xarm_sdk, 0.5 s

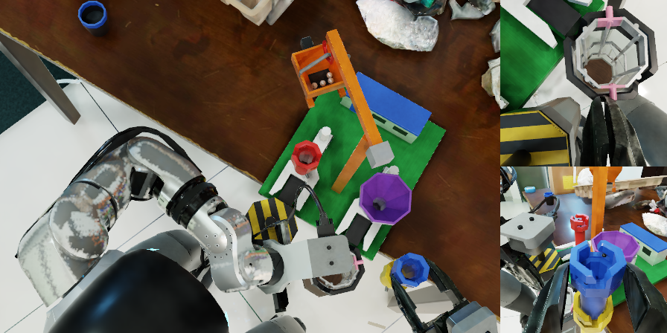R 262 -176 167, 32 94 -9, 95 -32 -2, 40. L 197 -71 42, 45 -37 -81, -64 -77 -1, 0. Camera 82 -61 987, 18 16 -97, 66 -75 0
right.set_servo_cartesian([261.7, -175.8, 167.5, -167.3, -84.9, 58.7])
right.set_gripper_position(443)
left.set_servo_cartesian([197.2, -71.3, 42.3, -179.2, -35.5, -40.3])
left.set_gripper_position(0)

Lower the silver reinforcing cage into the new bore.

right.set_servo_cartesian([261.6, -175.9, 167.3, -167.6, -84.8, 59.0])
right.set_gripper_position(0)
left.set_servo_cartesian([192.6, -75.3, 42.7, -180.2, -35.3, -39.4])
